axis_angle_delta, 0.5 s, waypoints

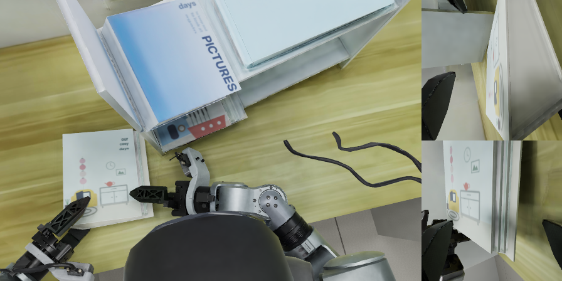R 159 108 45, 23 87 -43, -19 -40 -90, 80. L 155 217 65, 61 -69 -40, -31 25 -92, 81. Camera 119 0 712, 18 -4 -98, -19 -98 0

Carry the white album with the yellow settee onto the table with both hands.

right position: -0.4 -1.6 1.0; rotation: 0.99 -0.08 0.14 2.5; gripper: 8.2
left position: -1.3 2.2 -1.1; rotation: 0.80 0.56 -0.21 3.6; gripper: 8.1
